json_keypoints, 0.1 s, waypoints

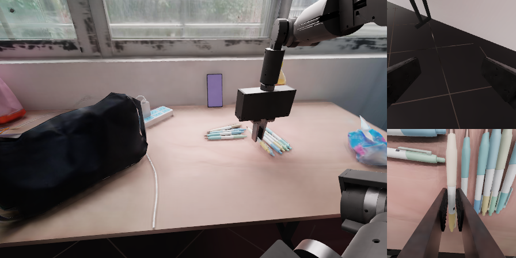R 419 -496 35, -1 0 -100, -39 -92 0, 11. L 566 403 -370, 74 1 -67, 1 -100 0, 86. Base. Head -35 32. Camera 129 -43 370, 70 -49 -52, -57 -82 0
{"right": {"points": [420.4, -496.8, 154.8, 425.5, -482.4, 34.8, 413.5, -510.6, 34.9]}, "left": {"points": [477.2, 402.5, -289.0, 566.5, 350.3, -369.7, 565.3, 456.3, -369.9]}, "base": [0.0, 0.0, 0.000], "head": [-0.608, 0.558]}

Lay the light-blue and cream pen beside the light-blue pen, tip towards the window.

{"right": {"points": [420.8, -497.4, 153.2, 424.7, -484.7, 33.1, 414.3, -509.4, 33.2]}, "left": {"points": [477.3, 402.4, -288.9, 566.6, 350.3, -369.6, 565.3, 456.3, -369.9]}, "base": [-0.1, 0.0, -0.001], "head": [-0.606, 0.558]}
